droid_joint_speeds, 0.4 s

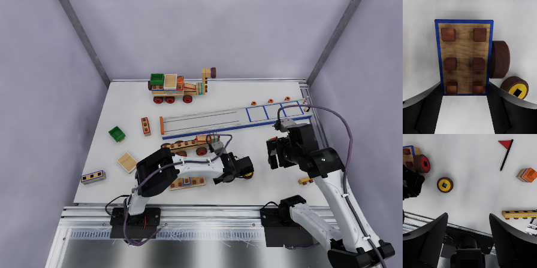R joints 17 47 58 -67 1 0, 177 -254 197, 56 15 -82, 27 -96 1, 66. L joints -72 116 81 -46 -31 -92, 181 -67 29, 53 3 -85, 35 -92 18, 63. Camera -173 15 960, 51 2 -86, 1 -100 -2

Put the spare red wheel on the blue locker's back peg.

[0.00, 0.00, 0.00, 0.00, 0.00, 0.00, 0.21, 0.00, -0.01, -0.02, 0.03, 0.00, 0.02, 0.74]
